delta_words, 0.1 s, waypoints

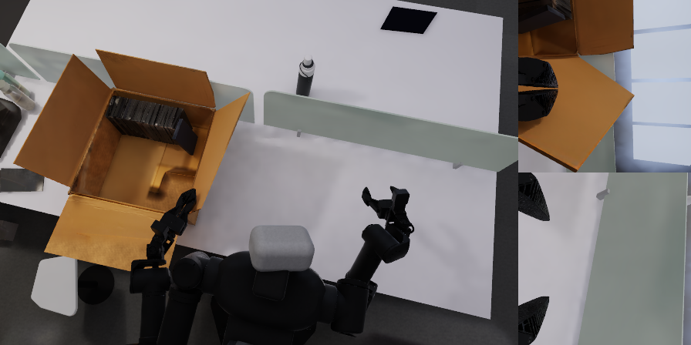R 436 1387 375, -5 60 80, 100 3 3, 92. L -274 1268 326, 43 15 89, 90 2 -44, 0. Camera 1624, -2 95 30, 100 3 0

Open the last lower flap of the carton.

L right 41 down 35 near 9 tipaway 1 ccw 3 tipright 2 open 1
